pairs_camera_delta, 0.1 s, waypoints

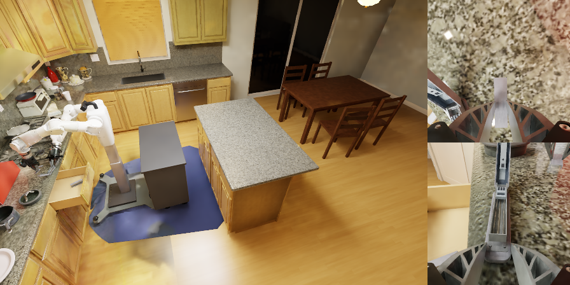R -1508 222 1986, 13 93 -34, -99 10 -11, 27. L -1566 244 1860, -2 81 58, -97 -16 18, 11. Camera 1444, 0 -77 -64

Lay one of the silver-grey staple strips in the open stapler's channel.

R: position x=-2 y=+1 z=+2 rotation rx=+0.1 ry=-0.1 rz=+0.0 grip=-27 | L: position x=+24 y=-19 z=+22 rotation rx=+1.1 ry=-2.5 rz=-2.9 grip=-6
